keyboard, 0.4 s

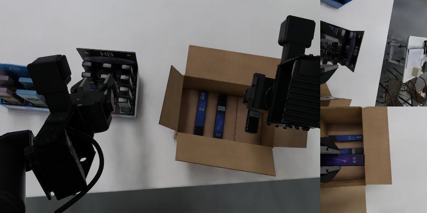R 199 615 161, 0 98 20, 98 4 -21, 23. L -117 578 183, 9 69 72, 98 -20 7, 41. Camera 803, 0 97 24, 100 0 0

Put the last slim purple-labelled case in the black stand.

R> a36 r13 w24 i4 e10 j12 x13 L> d9 r11 w10 q8 l12
